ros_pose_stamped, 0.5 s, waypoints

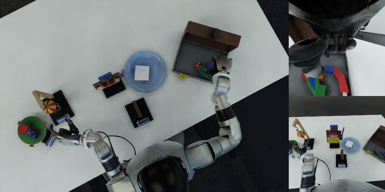R 266 -361 58, 18 19 -97, -73 68 0, 30, tips -6 -68 137, -7 -112 134, 5 -76 88, 19 -80 86, 30 -85 75. L 293 287 93, 94 9 -33, -7 99 10, 50, tips -6 66 137, -7 130 135, 7 79 84, 22 81 85, 36 82 77. Camera 183 -22 1339, 6 -3 -100, -40 -92 0
right_pose: {position: {x: 0.2659, y: -0.3612, z: 0.0584}, orientation: {x: -0.394, y: 0.910, z: 0.052, w: 0.120}}
right_gripper: {position: 0.0302}
right_thumb: {thumb_x: -0.0064, thumb_y: -0.0684, thumb_z: 0.1368}
right_index: {index_x: -0.0066, index_y: -0.1125, index_z: 0.1342}
right_middle: {middle_x: 0.0051, middle_y: -0.0760, middle_z: 0.0875}
right_ring: {ring_x: 0.0193, ring_y: -0.0796, ring_z: 0.0856}
right_little: {little_x: 0.0303, little_y: -0.0848, little_z: 0.0752}
left_pose: {position: {x: 0.2935, y: 0.2870, z: 0.0932}, orientation: {x: 0.001, y: 0.816, z: 0.059, w: 0.574}}
left_gripper: {position: 0.0501}
left_thumb: {thumb_x: -0.0058, thumb_y: 0.0663, thumb_z: 0.1372}
left_index: {index_x: -0.0071, index_y: 0.1304, index_z: 0.1346}
left_middle: {middle_x: 0.0067, middle_y: 0.0787, middle_z: 0.0844}
left_ring: {ring_x: 0.0216, ring_y: 0.0810, ring_z: 0.0846}
left_little: {little_x: 0.0356, little_y: 0.0818, little_z: 0.0770}

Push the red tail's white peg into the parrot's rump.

right_pose: {position: {x: 0.2640, y: -0.3742, z: 0.0466}, orientation: {x: -0.372, y: 0.919, z: 0.047, w: 0.125}}
right_gripper: {position: 0.0279}
right_middle: {middle_x: 0.0051, middle_y: -0.0759, middle_z: 0.0877}
right_little: {little_x: 0.0303, little_y: -0.0849, little_z: 0.0751}
left_pose: {position: {x: 0.2934, y: 0.2871, z: 0.0933}, orientation: {x: 0.001, y: 0.816, z: 0.058, w: 0.575}}
left_gripper: {position: 0.0544}
left_thumb: {thumb_x: -0.0057, thumb_y: 0.0665, thumb_z: 0.1371}
left_index: {index_x: -0.0070, index_y: 0.1301, index_z: 0.1347}
left_little: {little_x: 0.0356, little_y: 0.0819, little_z: 0.0769}
